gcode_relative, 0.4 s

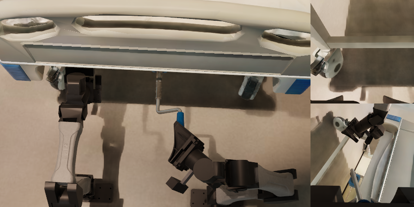R 142 -77 480, 65 70 -28, -1 38 92, 23. L 333 252 227, 74 2 -67, 0 -100 -2, 74. Camera -201 -25 1618, 34 2 -94, 5 -100 0

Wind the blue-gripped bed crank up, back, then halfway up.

T1 G91 G1 X-0.7 Y19.2 Z-104.4 A-3.4 B0.0 C-0.4 S0.0
